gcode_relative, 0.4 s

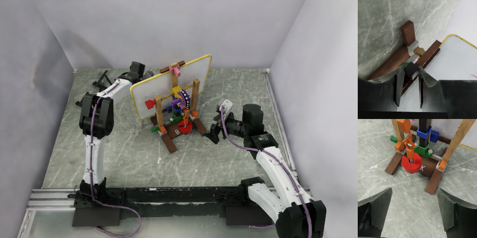R 249 -154 194, 52 76 -39, 83 -56 0, 82. L 459 31 101, 20 -78 -59, 27 -54 80, 25. Camera -180 -11 963, 51 -2 -86, -1 -100 1

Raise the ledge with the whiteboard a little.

T1 G91 G1 X0.0 Y0.0 Z0.0 A0.0 B0.0 C0.0 S81.7
T2 G91 G1 X-0.7 Y-0.4 Z5.1 A0.2 B0.4 C-0.3 S21.3
